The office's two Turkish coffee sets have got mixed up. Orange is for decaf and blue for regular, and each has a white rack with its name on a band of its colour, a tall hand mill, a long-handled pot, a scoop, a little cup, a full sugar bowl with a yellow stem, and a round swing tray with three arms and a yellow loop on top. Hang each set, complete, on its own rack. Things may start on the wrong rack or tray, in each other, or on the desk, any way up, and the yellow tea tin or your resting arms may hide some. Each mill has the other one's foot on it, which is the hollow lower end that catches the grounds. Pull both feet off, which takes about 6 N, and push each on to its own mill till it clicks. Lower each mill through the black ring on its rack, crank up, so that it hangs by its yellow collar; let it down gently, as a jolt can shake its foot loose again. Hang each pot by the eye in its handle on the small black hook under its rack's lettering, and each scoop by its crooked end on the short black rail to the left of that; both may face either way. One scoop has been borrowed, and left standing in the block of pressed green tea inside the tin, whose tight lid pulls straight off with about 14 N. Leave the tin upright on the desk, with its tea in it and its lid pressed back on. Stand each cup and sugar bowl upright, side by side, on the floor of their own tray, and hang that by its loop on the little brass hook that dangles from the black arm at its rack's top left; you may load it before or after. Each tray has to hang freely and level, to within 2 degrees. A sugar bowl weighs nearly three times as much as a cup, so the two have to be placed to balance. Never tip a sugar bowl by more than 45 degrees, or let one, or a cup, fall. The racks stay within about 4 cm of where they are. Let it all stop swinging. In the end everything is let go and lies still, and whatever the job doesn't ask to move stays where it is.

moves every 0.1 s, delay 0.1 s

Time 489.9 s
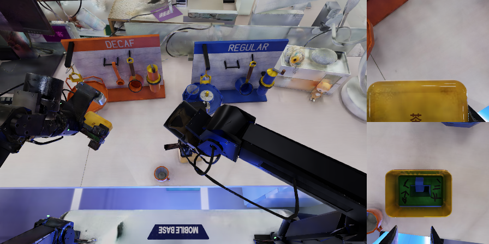C561 R508638309494592539599500515027 L441633317522588543586503449083

R501497503
R501497504
R501497504
R501497504
R501497504
R501497503
R501497503
R501498502
R501498502
R501498502
R501498502
R501498502
R501498501
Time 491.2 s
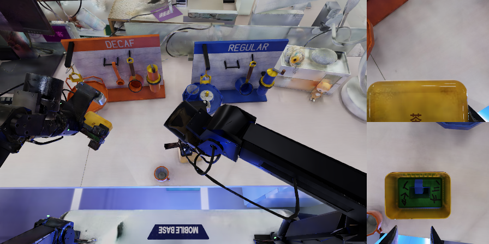C561 R508637309494591540599500514027 L441633317522588543586503449083

hold
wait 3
R500503502
R499506503
R499515506
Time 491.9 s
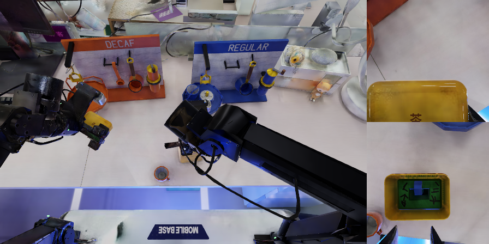C561 R508637310494591541599500514027 L441633317522588543586503449083

R498523508500500500500
R498518506
R497515506
R496515507
